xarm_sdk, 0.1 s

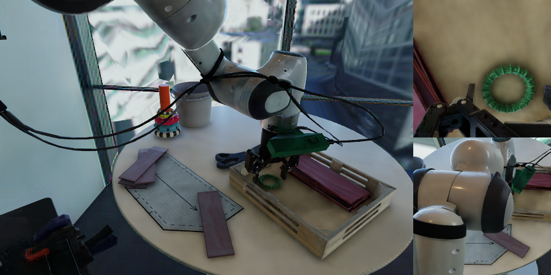R 697 -88 15, 0 1 -100, -90 43 1, 80. Camera 202 -431 463, 54 69 -47, 78 -62 -1
arm.set_servo_cartesian([696.9, -87.8, 15.2, 179.5, 0.4, -115.3])
arm.set_gripper_position(774)

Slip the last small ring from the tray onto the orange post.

arm.set_servo_cartesian([698.5, -89.0, 9.9, 179.8, 0.0, -114.8])
arm.set_gripper_position(769)
